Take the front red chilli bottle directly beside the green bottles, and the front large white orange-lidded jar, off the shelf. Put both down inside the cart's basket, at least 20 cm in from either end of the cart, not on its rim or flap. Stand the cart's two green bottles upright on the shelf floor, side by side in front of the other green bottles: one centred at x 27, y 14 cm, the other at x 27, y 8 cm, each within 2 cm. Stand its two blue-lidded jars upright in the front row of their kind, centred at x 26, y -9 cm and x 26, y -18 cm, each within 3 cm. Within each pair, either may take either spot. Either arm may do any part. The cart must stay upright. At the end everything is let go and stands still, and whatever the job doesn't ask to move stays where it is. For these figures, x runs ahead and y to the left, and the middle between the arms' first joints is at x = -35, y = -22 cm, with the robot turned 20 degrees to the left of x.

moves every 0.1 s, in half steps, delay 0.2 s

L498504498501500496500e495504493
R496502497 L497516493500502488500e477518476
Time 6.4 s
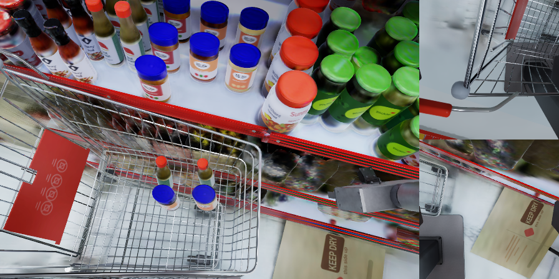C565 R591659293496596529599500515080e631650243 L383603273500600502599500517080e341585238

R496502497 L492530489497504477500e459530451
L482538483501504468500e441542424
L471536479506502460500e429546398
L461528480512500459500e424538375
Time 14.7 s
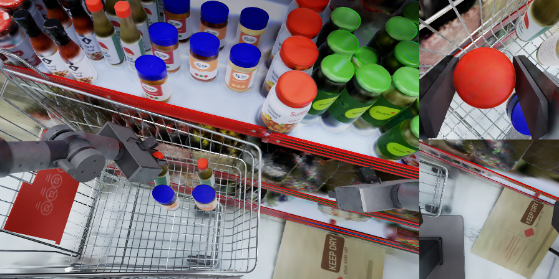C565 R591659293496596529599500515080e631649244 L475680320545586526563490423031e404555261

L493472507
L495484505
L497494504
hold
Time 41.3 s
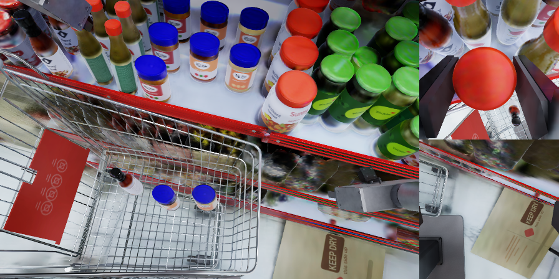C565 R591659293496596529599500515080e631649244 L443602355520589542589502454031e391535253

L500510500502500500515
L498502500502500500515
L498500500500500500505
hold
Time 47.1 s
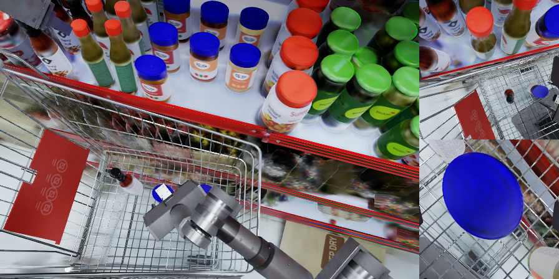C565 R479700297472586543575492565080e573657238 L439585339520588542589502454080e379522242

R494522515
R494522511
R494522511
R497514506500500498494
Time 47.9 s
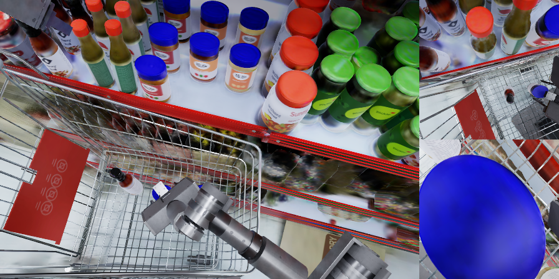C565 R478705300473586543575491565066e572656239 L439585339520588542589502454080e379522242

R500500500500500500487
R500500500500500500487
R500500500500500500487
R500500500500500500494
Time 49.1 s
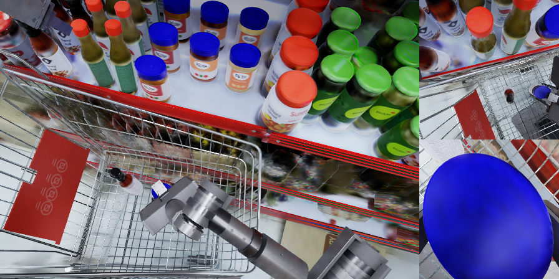C565 R477699299473586543575491565057e571654242 L439585339520588542589502454080e379522242

R498474500
R496472499
R496472499
R498484500e502492514
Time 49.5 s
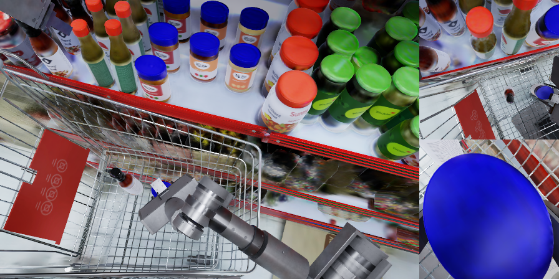C565 R478694299474586543575490565057e571653244 L439585339520588542589502454080e379522242

R498494502e504494513
R499498504
hold
hold
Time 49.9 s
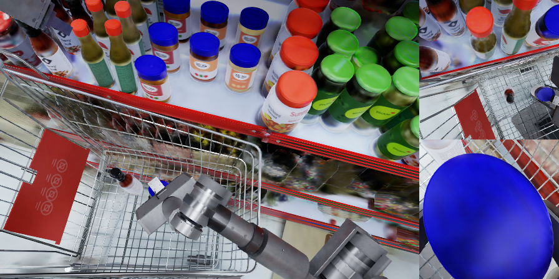C565 R477692299473586543575491566057e570651246 L439585339520588542589502454080e379522242

hold
R504478515e498492510
R512420550502502502500e490472537
R521344586503506505500e480444568
R531282600505506509500e472416589
R537244591506502513500e471398595
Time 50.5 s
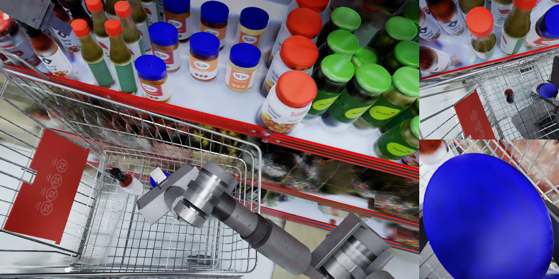C565 R481677308474586543576491564057e568644254 L439585339520588542589502454080e379522242

R545238566506496515500e472386589
R545258535506492515500e476388575
R540308514506492511500e481404556
R524380502505494507500e489438533
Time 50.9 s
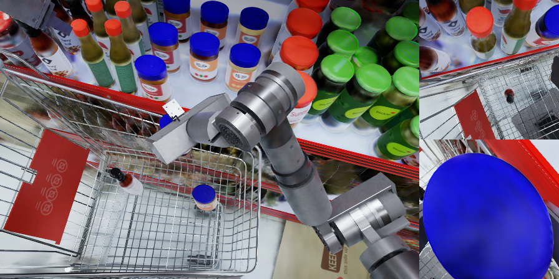C565 R491620321464582545575497566057e564625270 L439585339520588542589502454080e379522242

R508450501e496474514
R500488502
hold
hold
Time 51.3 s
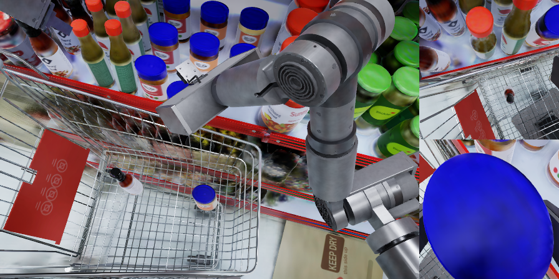C565 R493610321462581545574497567057e562616275 L439585339520588542589502454080e379522242

hold
R504500511
R507500521
R509500524
R510500526
R510500528e493502495
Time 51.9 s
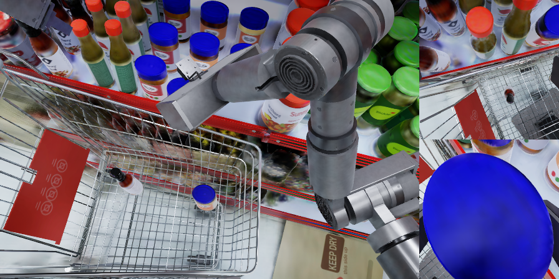C565 R494610325461580545573497568057e562616276 L439585339520588542589502454080e379522242

R508500526e489504492
R505502521
R509502524
R510500526
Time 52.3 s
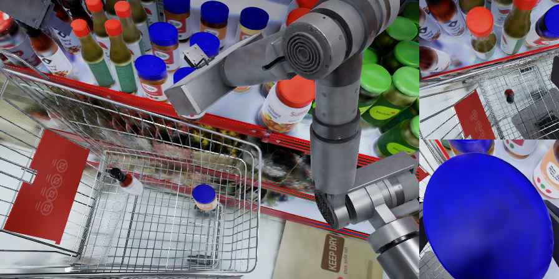C565 R496610330461580545573497568057e563615276 L439585339520588542589502454080e379522242

R508500526
R508500526e494498497
R510500526e492500497
R507504523
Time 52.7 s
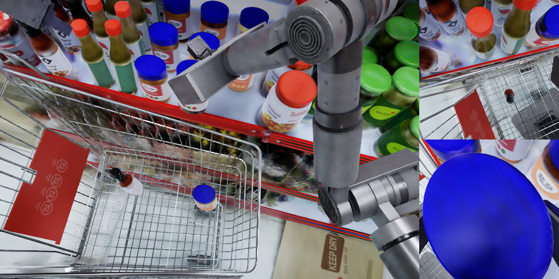C565 R499610336462580545574497568057e564614277 L439585339520588542589502454080e379522242

R507508523
R507514521
R507518517
R505524509
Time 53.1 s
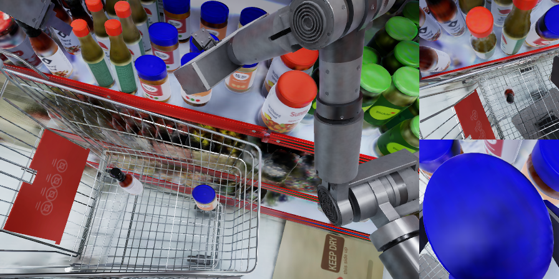C565 R499611341461580545573497568057e564615276 L439585339520588542589502454080e379522242

R503528505e494522485
R502528500e491524482
R498528498
R498524498
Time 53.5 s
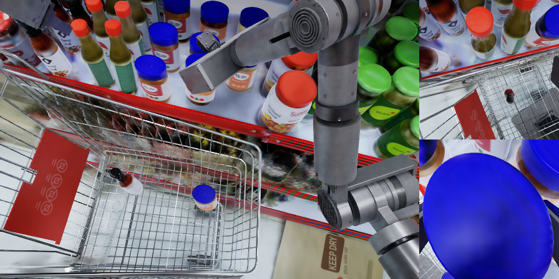C565 R500617342462581545574497568057e564618275 L439585339520588542589502454080e379522242

R500520498
R500510500500500502515
R500504500500500502515
R500502500500500500505
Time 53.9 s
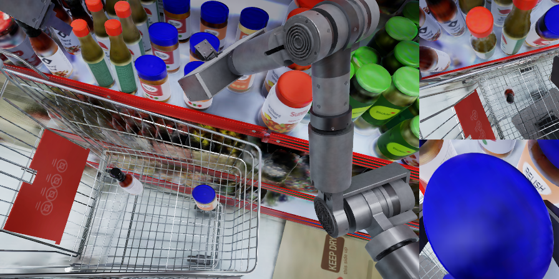C565 R499620342461580545573498568069e564621273 L439585339520588542589502454080e379522242

hold
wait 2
R505492495
R510482489
R510478489
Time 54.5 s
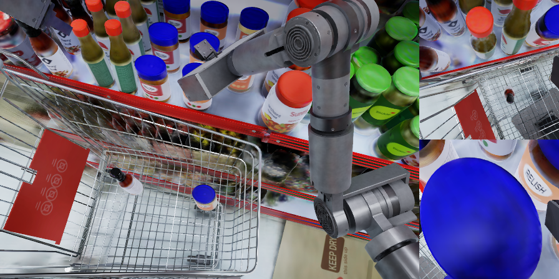C565 R500619341461580545573498568072e564621273 L439585339520588542589502454080e379522242

R510476489
R512476490
R509478491
R509478491500500500508e490490500
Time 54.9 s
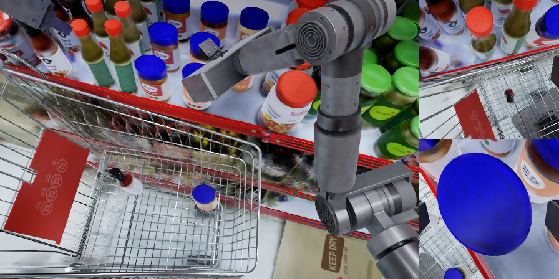C565 R502615339461580545573498568072e564619274 L439585339520588542589502454080e379522242

R510478489500500500508e488490500
R508476487
R510476489
R505486495
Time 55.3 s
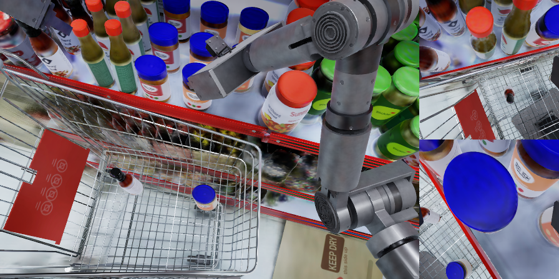C565 R505611337461580545574498568080e563618274 L439585339520588542589502454080e379522242

R500496498
hold
hold
hold
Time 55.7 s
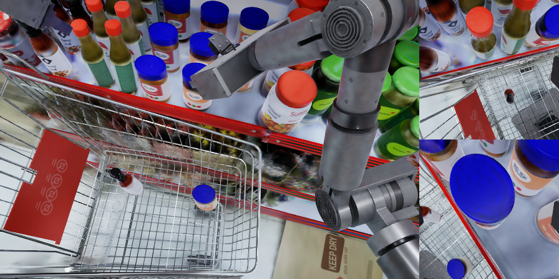C565 R505609336461580545573498568080e563617275 L439585339520588542589502454080e379522242

R506498501502504498500e498500500
R524494500505512497500e499504496
R547490497509522495500e497510493
R566484492513534494500e496516489
R579478484515542496500e494518485
R587474473516544500500e493522483
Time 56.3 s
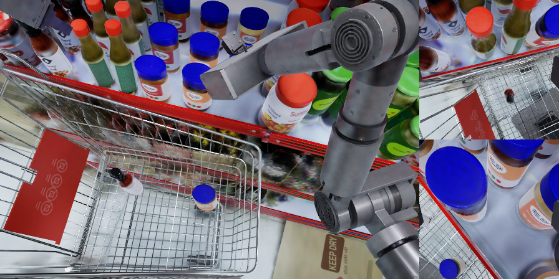C565 R516606336473578556584491553080e563619274 L439585339520588542589502454080e379522242

R591474461517546507500e495522483
R590476455515548510500e495522483
R583482450512544512500e495518483
R566488451512536514500e494518485
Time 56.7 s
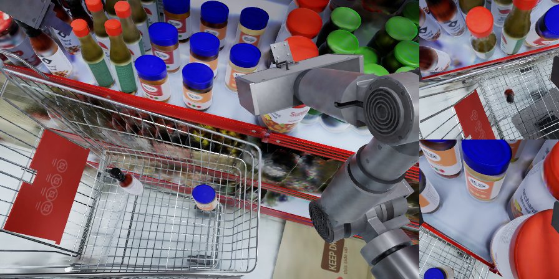C565 R539600327496570572599491514080e562623270 L439585339520588542589502454080e379522242

R548494461510528514500e498514488
R526498476505516509500e497508493
R509500491502506502500e498502498
hold
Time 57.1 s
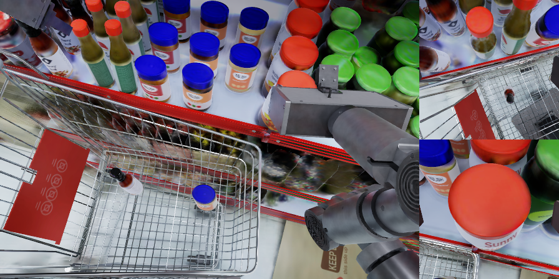C565 R547599320504566575600498496080e561626268 L439585339520588542589502454080e379522242

hold
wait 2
R499506508
R498514516
R497518518
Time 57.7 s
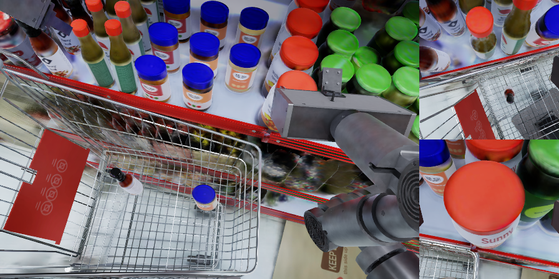C565 R547599320504565576600499495080e561627267 L439585339520588542589502454080e379522242

R499518518498498502500e493518481
R499518518e493518481
R497520518
R501520518
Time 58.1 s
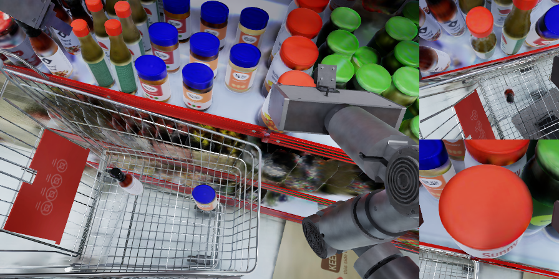C565 R547603325503566575600499496080e561630264 L439585339520588542589502454080e379522242

R501520518
R501520518
R501520518
R502512510500500500460
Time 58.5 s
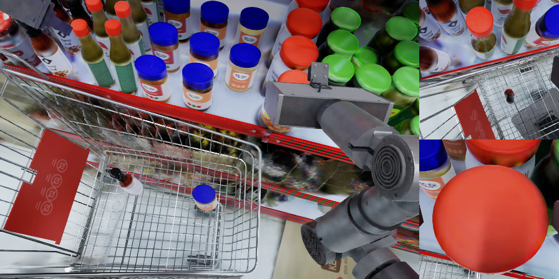C565 R547607329503565576600499497080e562633262 L439585339520588542589502454080e379522242

R502506502498500500460e510502503
R500502500498500500460
R502500500500500498460
R500502500500500500460
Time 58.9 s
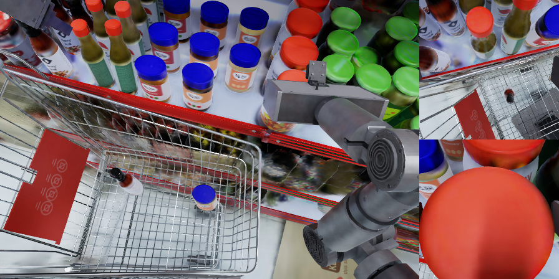C565 R547607330503566575600500496077e563633262 L439585339520588542589502454080e379522242

R500490500
R502478500
R500472500
R500470502
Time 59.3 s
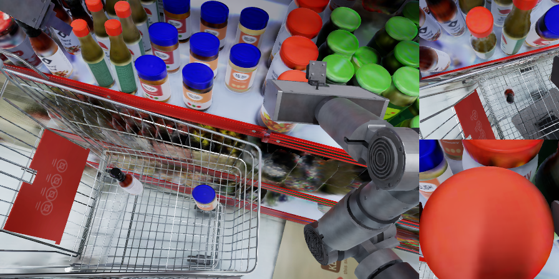C565 R547606330503567574600499496077e562631264 L439585339520588542589502454080e379522242

R498468502
R498468500
R494470497502496500490
R488474496502494500490
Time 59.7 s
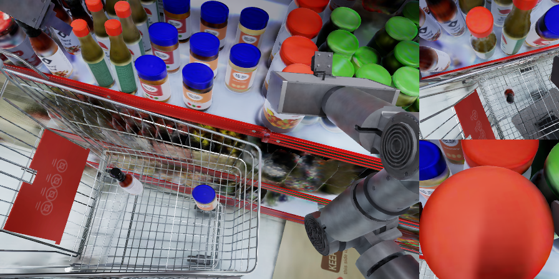C565 R547601330503567574600499496077e561627267 L439585339520588542589502454080e379522242

R483484491502492500490
R478490486500488500490
R476494486500486500490
R476496486502486500490
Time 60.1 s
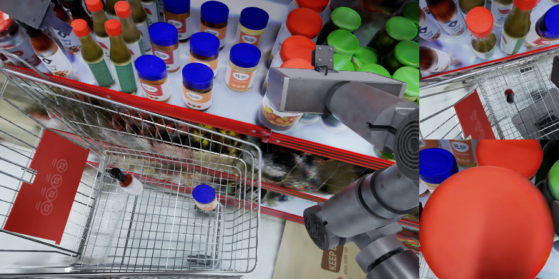C565 R544598328499567574600499503077e560624268 L439585339520588542589502454080e379522242

R478500486500488500490
R478500486500488500490
R476498486502486500490
R476498486500486500490
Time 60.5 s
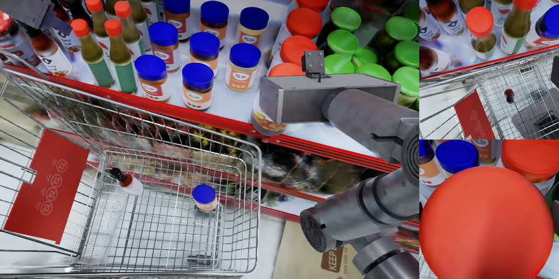C565 R539598325491567574599499513077e558624267 L439585339520588542589502454080e379522242

R478498485500488500490
R476496484502488500490
R476498486500486500490
R478498486500486500490
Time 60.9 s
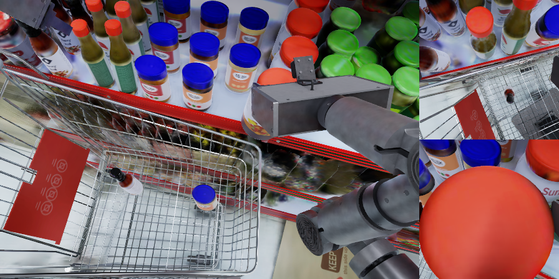C565 R533597321484566573597499523077e556625266 L439585339520588542589502454080e379522242

R478494485502486500490
R476494484500484500490
R478492486500482502490e508492511
R480490487500482502490e512492514
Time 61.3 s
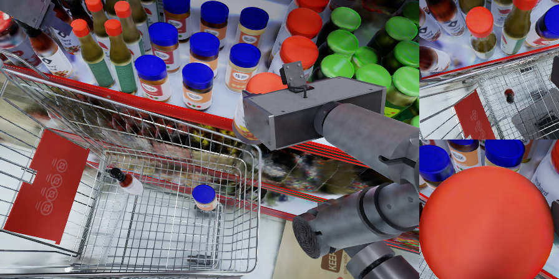C565 R527597317473567570593499536077e556624266 L439585339520588542589502454080e379522242

R493492495502490498490
R493492495502492500490
R487492490500486500490
R487490490500488500490
